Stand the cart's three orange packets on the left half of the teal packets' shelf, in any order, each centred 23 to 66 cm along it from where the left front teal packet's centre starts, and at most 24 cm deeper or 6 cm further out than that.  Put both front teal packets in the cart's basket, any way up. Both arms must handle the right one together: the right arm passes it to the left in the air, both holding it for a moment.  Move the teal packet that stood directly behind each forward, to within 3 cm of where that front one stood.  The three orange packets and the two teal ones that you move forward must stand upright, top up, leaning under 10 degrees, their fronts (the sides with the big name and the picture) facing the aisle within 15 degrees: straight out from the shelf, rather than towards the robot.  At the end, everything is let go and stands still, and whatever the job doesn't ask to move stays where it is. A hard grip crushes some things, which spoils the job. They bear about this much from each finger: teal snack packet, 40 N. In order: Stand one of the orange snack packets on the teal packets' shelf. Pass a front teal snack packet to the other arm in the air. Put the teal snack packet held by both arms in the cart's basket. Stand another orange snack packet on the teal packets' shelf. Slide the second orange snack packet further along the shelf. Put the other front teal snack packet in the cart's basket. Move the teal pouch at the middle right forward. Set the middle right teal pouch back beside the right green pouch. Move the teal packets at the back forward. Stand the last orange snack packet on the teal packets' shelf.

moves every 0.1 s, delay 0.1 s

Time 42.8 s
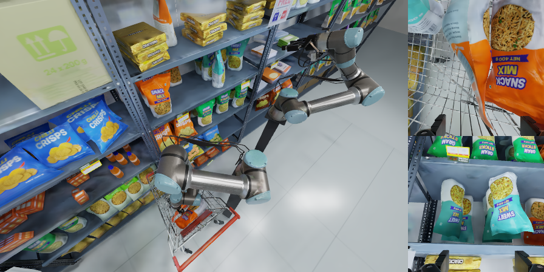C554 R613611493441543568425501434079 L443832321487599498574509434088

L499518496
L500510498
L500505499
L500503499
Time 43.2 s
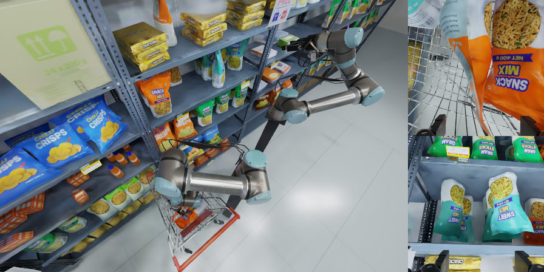C554 R613611493441543568425501434079 L443837320487599498576509436088

L500502499
hold
hold
hold
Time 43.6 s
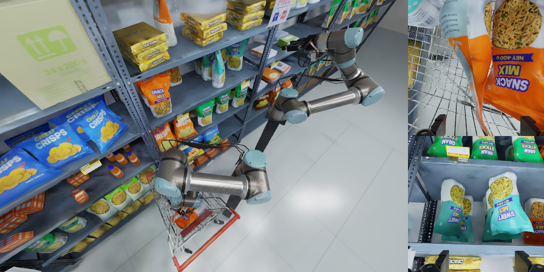C554 R613611493441543568425501434079 L443838320487599498576509436088

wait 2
L501508501
L501517502500499500500
L499535502500498500500
L498550503
L495560502
L494564501
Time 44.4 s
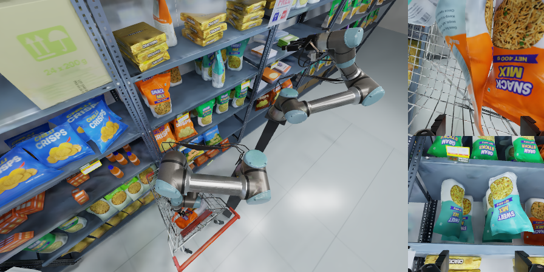C554 R613611493441543568425501434079 L443845320487599498577508437088

L494557501
L494548500
L497533500
L498520500
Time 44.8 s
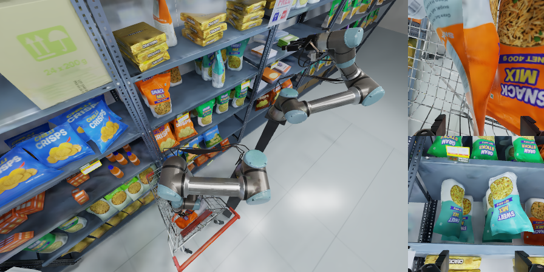C554 R613611493441543568425501434079 L441859320487599498578509438088

L499511500
L500505500
L500503500
hold
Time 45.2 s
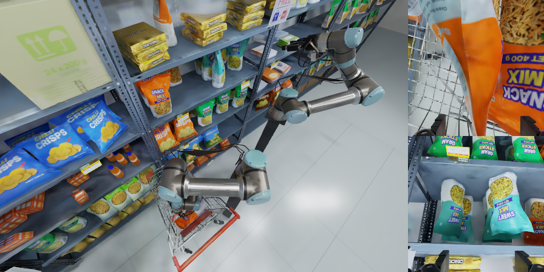C554 R613611493441543568425501434079 L441862320487599498578509438088

hold
hold
hold
hold
L500499501500499500460
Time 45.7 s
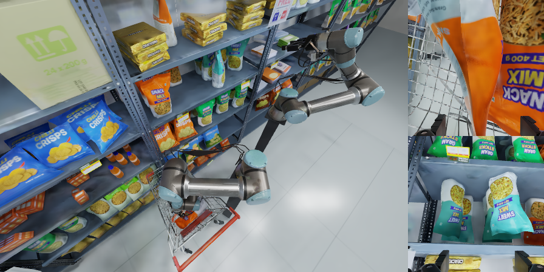C554 R613611493441543568425501434079 L441863320487599497578509437088

L500500500500499500460
L500500500500499500460
hold
L500500500500500500460
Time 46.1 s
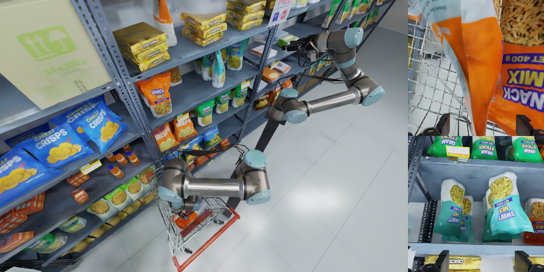C554 R613611493441543568425501434079 L441863320487599497578509438072

L500500500500500500460
L501494503501500499460
L502487505502500499460
L504472509505500497460
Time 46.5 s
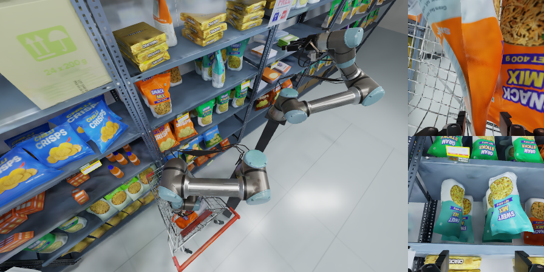C554 R613611493441543568425501434079 L441863320487599498578508438039

L505460513508500496468
L506444512509500495473
L505432511509500495476
L504429509508500496477
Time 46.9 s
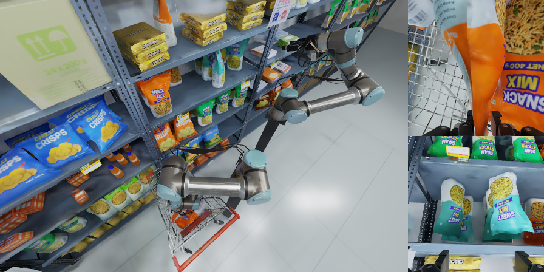C554 R613611493441543568425501434079 L443854322490600503578509439024

L503430507507500497478
L502442504506500497478
L502452503505500498490
L501468502503500499490
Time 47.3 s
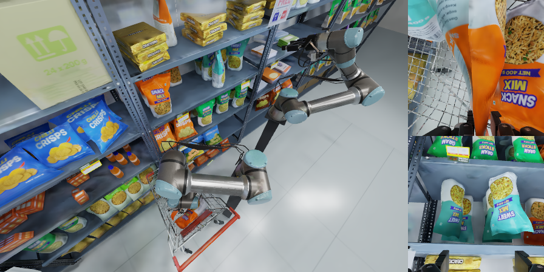C554 R613611493441543568425501434079 L443838324494599509579510439023

L500480501
L500489500
L499494500
L499497500
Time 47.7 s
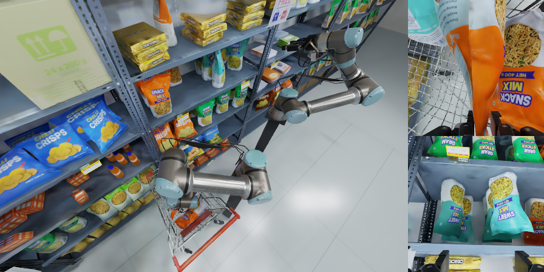C554 R613611493441543568425501434079 L444832325495599510579511440023

L499498500
hold
hold
hold
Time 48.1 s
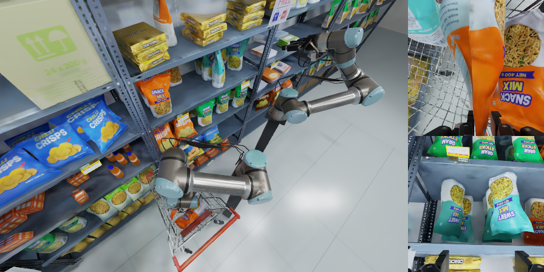C554 R613611493441543568425501434079 L444832325494599511579511440023

hold
hold
hold
hold
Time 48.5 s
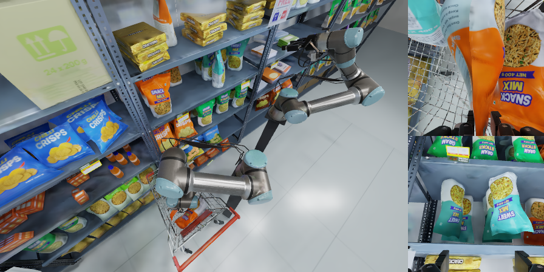C554 R613611493441543568425501434079 L444832325494599511579511440023

hold
hold
hold
hold
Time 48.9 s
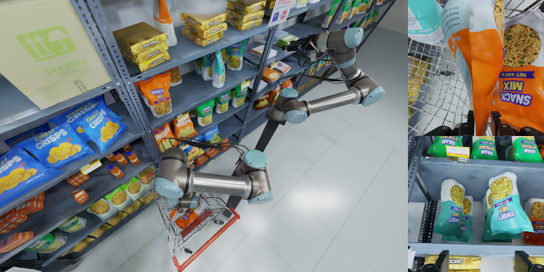C554 R613611493441543568425501434079 L444832325494599511579511440023

hold
hold
hold
hold
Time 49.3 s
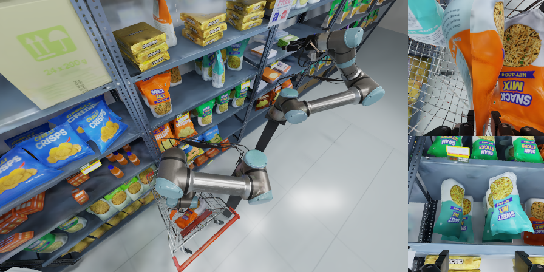C554 R613611493441543568425501434079 L444832325494599511579511440022

hold
L500495497498498499490
L500490494496497497490
L501479489491493495490
L502469485486491494490
L504453482480488492490
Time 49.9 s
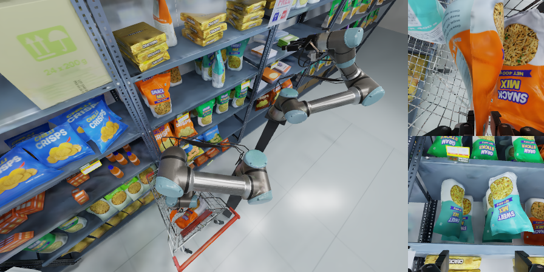C554 R613611493441543568425501434079 L444830323496600507581507441022

L507440481475486491490
L508421487469487491490
L509407494465488492490
L508396507464493495490
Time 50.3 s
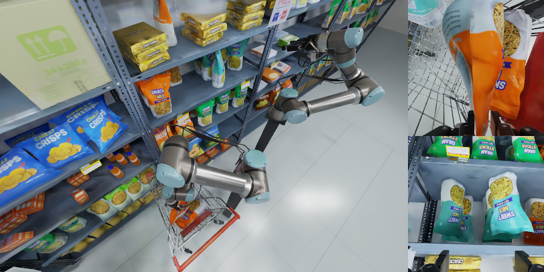C554 R613611493441543568425501434079 L445817319504599488586491451022

L507390518464497497490
L507390531466503499490
L508391541468507500490
L511395552470511501490
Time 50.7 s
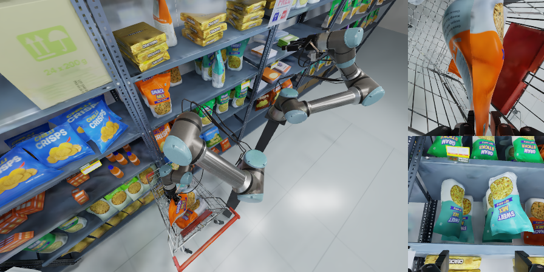C554 R613611493441543568425501434079 L447792323509591460588474459022

L514399559473514502490
L517404566475517503490
L520408570477519503490
L523411574478520504490
